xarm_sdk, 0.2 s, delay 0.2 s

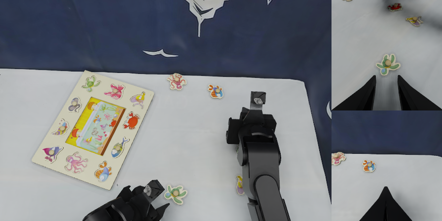R 455 -204 80, 87 -1 -50, -1 -100 1, 0. L 241 -4 50, 49 -59 -64, -77 -64 1, 34. Camera 96 -21 747, 47 1 -88, 3 -100 0
right.set_servo_cartesian([455.4, -203.9, 79.5, 179.2, -60.0, 0.3])
right.set_gripper_position(0)
left.set_servo_cartesian([240.5, -4.0, 50.4, 179.4, -50.0, -49.7])
left.set_gripper_position(285)

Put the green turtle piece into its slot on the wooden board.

right.set_servo_cartesian([455.5, -202.6, 79.8, 180.5, -60.1, -0.7])
left.set_servo_cartesian([240.1, -6.7, 48.1, 179.6, -50.0, -50.2])
left.set_gripper_position(298)
